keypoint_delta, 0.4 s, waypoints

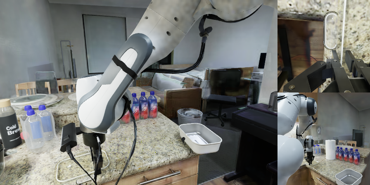R -159 397 462, -1 100 0, -42 -1 91, 19. Camera 414, 0 23 97, 100 2 0

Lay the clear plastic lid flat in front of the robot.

R500500499494499516510500481
